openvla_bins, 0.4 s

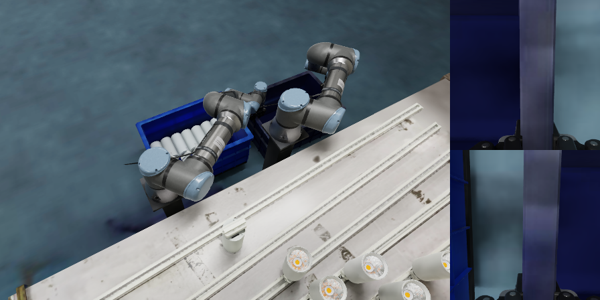R 206 -201 1929, -1 54 84, 89 -38 25, 27. L 723 -425 2067, 0 54 84, 89 -38 25, 27. Camera 1803, 0 -53 -85

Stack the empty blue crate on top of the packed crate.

129 121 118 129 128 128 0 128 121 118 128 129 128 0
